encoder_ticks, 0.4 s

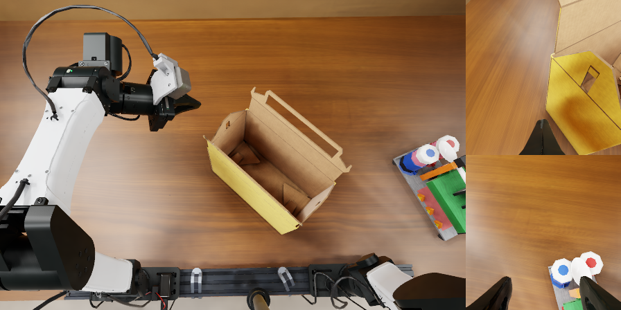R joints -62 77 83 -78 -45 -61, 229 -416 299, 73 16 -66, 14 -99 -7, 51. L joints 0 98 80 -54 58 67, 354 101 225, 15 -85 -50, -98 -19 2, 0. Camera 61 29 791, 31 -1 -95, -2 -100 0
1338,2921,2997,1158,1530,1350,51,2053,3164,2953,1438,2704,2813,0

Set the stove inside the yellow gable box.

1278,3018,2980,1152,1458,1145,50,2053,3164,2953,1438,2704,2813,0
